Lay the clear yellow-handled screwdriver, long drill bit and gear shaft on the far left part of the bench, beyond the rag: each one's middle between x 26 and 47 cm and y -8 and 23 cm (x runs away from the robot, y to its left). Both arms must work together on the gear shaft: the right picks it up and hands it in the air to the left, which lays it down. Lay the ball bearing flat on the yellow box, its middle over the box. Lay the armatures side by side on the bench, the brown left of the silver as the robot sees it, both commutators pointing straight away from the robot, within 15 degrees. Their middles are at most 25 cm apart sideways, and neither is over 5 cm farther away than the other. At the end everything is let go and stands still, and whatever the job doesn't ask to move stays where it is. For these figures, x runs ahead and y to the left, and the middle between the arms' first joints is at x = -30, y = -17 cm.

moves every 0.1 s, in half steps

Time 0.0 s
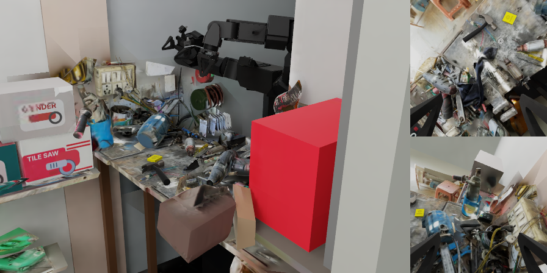C520 R455586774424533445436469570100e476598869 L499589656474596486511517598099e590545664

L496502499497502501500e497500501
L484512499492508502500e490502500
L470522499485516504500e478504500
L453538502479524505500e465504498
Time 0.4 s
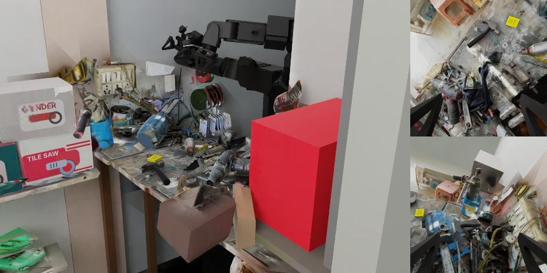C520 R455586774424533445436469570100e476598869 L495589655468593481517526595099e589546664

L439558512473534504500e450508500
L435572524472542503500e442510499
L434584540474550499500e437514501
L439596550475558495500e432518500
